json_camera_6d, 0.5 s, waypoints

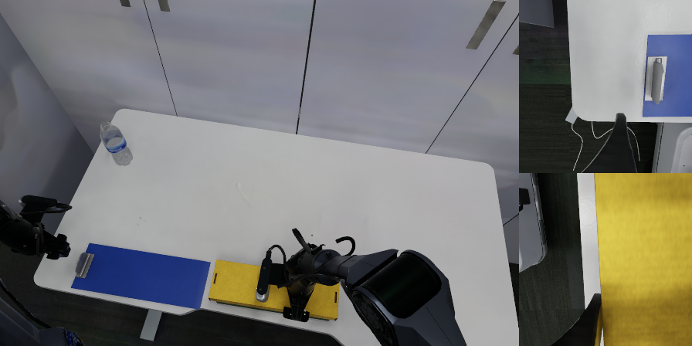R 87 279 880, 0 50 86, 16 -85 50, 91. L -479 177 866, 1 45 89, 99 13 -8, 59. Camera 958, 0 -52 -85
{"right": {"position": [0.087, 0.279, 0.880], "rotation": [-0.986, -0.141, 0.085, 0.164, -0.852, 0.497], "gripper": 0.091}, "left": {"position": [-0.479, 0.177, 0.866], "rotation": [0.152, -0.885, 0.439, 0.988, 0.129, -0.081], "gripper": 0.059}}

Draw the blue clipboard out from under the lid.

{"right": {"position": [0.088, 0.282, 0.884], "rotation": [-0.987, -0.137, 0.088, 0.163, -0.848, 0.504], "gripper": 0.089}, "left": {"position": [-0.479, 0.177, 0.866], "rotation": [0.152, -0.885, 0.440, 0.988, 0.129, -0.081], "gripper": 0.060}}
